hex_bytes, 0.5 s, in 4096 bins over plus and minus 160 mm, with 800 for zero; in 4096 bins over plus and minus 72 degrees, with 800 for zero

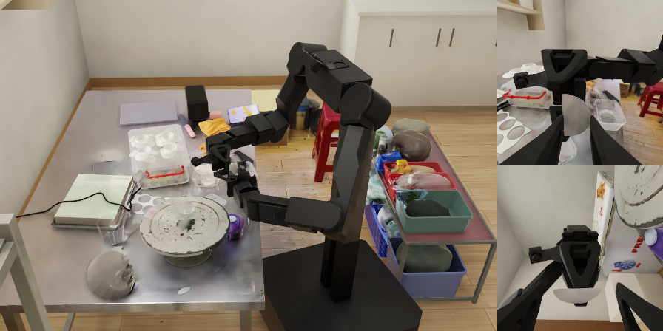R -78 1065 1532, 33 -2 -94, 1 100 -2, 77. L -50 1066 1512, -32 2 95, 95 0 32, 27. Camera 1278, 0 56 83, 100 0 0

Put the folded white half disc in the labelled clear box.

8067F583680080080039B80980183780F82D802C5B
